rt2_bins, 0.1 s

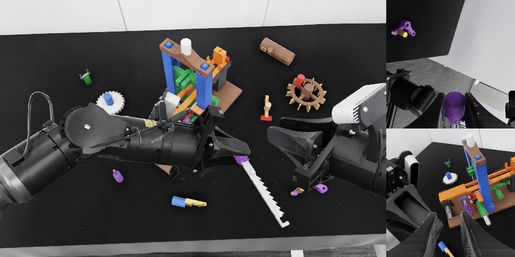R 195 -123 321, 62 66 -43, 58 -75 -31, 21. L 192 -64 262, 3 -89 -45, 29 -42 86, 18. Camera 2 -3 704, 47 0 -88, -4 -100 -2

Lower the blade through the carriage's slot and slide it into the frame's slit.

0 132 120 125 116 127 125 200 128 128 128 128 128 128 255
